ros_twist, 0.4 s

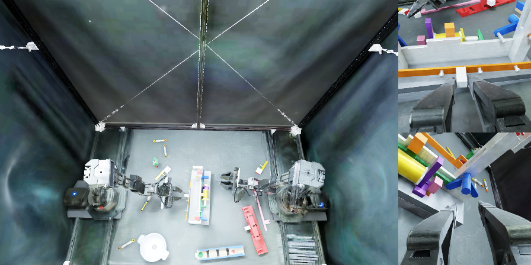R 93 -100 103, 19 96 -20, 65 3 76, 24. L 15 67 67, -7 -96 -28, -99 10 -8, 12. Camera -219 19 1244, 45 -2 -89, 1 -100 2

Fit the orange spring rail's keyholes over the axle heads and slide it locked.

right_twist: {linear: {x: 0.000, y: 0.000, z: 0.000}, angular: {x: 0.00, y: 0.00, z: 0.00}}
right_gripper: {position: 0.024}
left_twist: {linear: {x: 0.000, y: 0.000, z: 0.000}, angular: {x: 0.00, y: 0.00, z: 0.00}}
left_gripper: {position: 0.000}
